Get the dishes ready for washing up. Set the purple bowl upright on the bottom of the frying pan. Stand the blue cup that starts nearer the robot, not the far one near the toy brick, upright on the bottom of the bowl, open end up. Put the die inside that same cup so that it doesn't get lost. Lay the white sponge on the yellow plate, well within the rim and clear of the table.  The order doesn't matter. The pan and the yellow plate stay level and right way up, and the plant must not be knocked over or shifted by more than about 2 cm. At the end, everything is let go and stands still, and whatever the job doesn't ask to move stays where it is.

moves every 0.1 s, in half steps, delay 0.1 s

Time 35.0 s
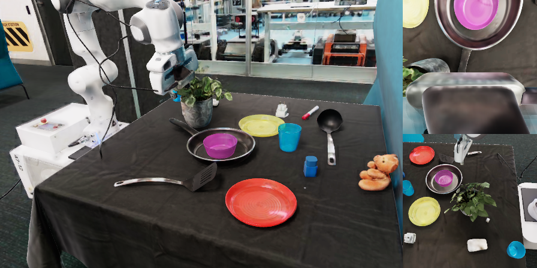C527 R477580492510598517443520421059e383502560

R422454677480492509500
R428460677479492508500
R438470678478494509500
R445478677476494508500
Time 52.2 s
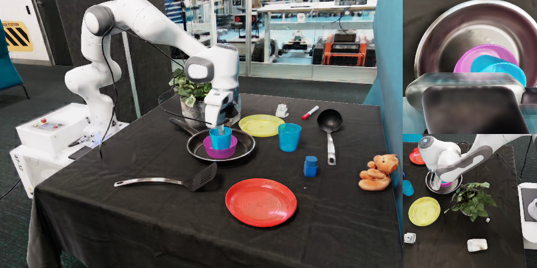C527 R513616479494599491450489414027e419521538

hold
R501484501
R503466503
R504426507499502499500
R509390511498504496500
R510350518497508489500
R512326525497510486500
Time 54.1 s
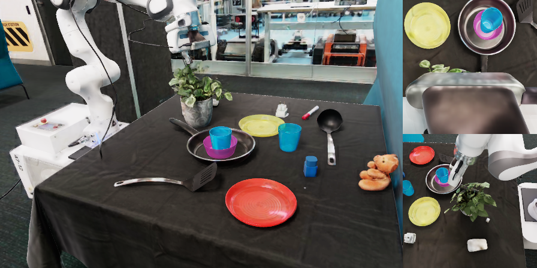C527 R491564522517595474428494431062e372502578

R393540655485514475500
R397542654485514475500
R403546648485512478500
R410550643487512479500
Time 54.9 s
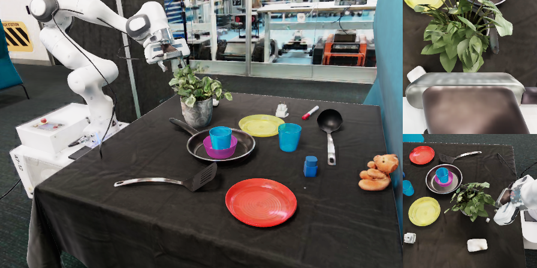C527 R463583566526588459418497442062e335518600

R533606504498498493500
R555628480
R564646470
R569656469506498503500
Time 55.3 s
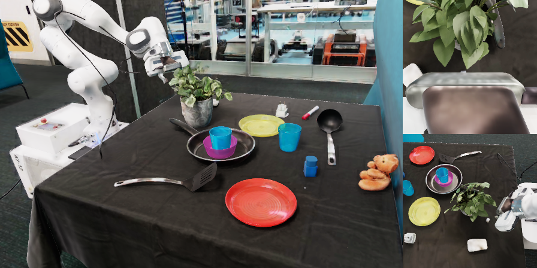C527 R465598564530585456418499443062e341517603

R560644483507496504500
R552628497510496504500
R541596509510496501500
R536568518508494500500
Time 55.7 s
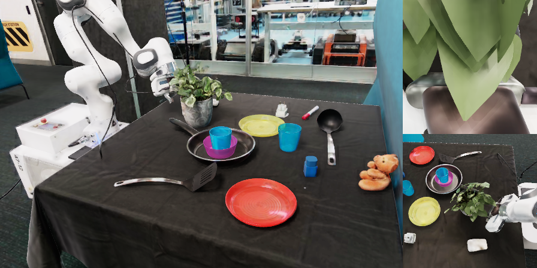C527 R468616559528585456418498443062e362510605

R533534520507494498500
R533512520504494498500
R534500522503494497500
R534498522503494497500
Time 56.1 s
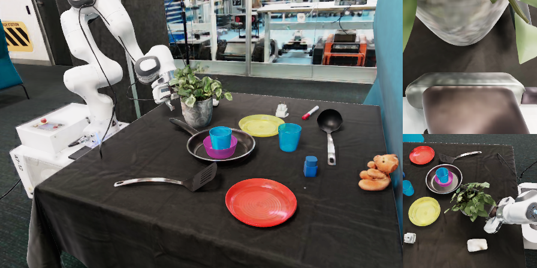C527 R468623559527586457417498444062e371509605

R533498520503494497500
R530498518503494497500
R527498515506496497500
R517502511504496498500
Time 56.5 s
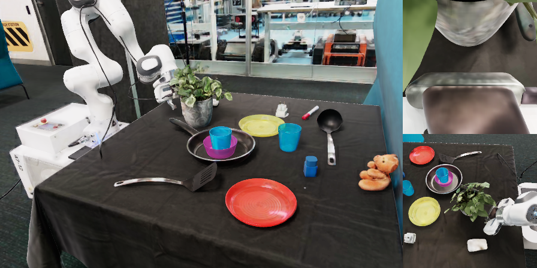C527 R471622560528586457418498442062e372509605

R510504507
R503504503
hold
hold
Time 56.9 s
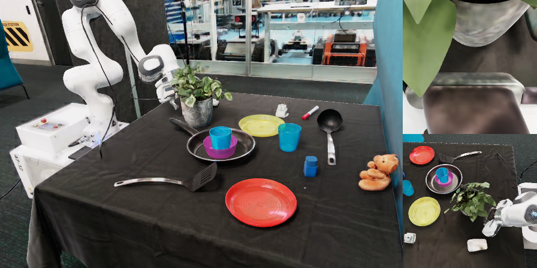C527 R473623561529587460419500441062e374508604

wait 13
R497512497
R496526496
R496536496
R496544496
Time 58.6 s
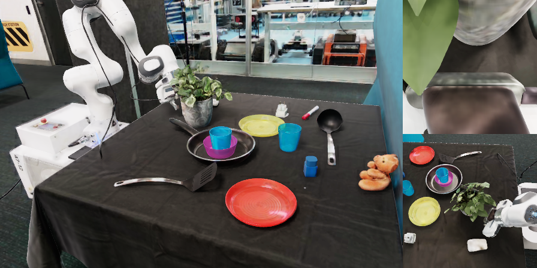C527 R473624562530587460420499440062e376508604

R497542497
R499538499503506500500
R501528501504506498500
R503518503504504498500
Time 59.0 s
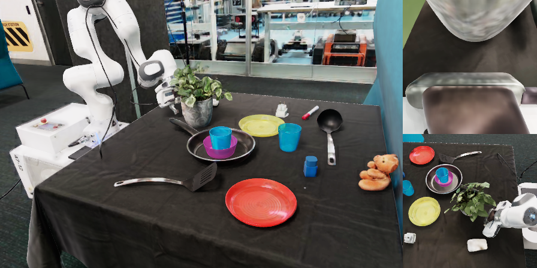C527 R472629561529586458420498440062e381510606

R504512504504504498500
R503508506504504498500
R504508507506504497500
R504508507506504497500
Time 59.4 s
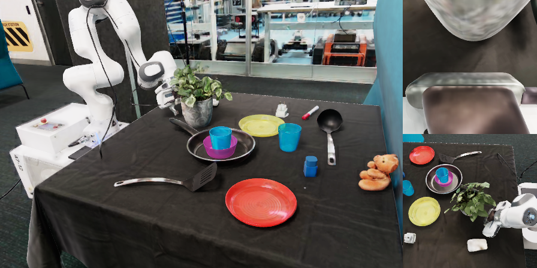C527 R472630560529586458420498440062e382510607

R503508506504504498460
R503508503503502500460
R503504503503502500460
R504502504503500500472
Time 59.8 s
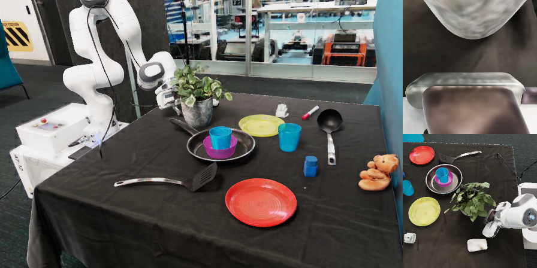C527 R472631561529586458419499441023e383510607

R504500504503500500483
R504500504504500501484
R504500504504500501484
R503500503
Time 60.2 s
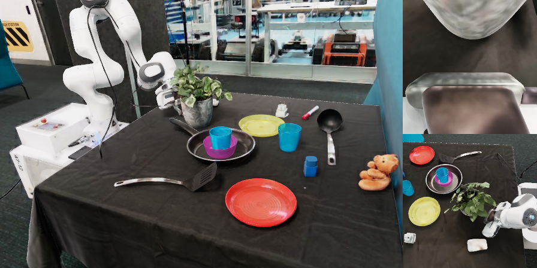C527 R472631561529586458419499442017e383510607

hold
R500488500
R499478499
R497458500
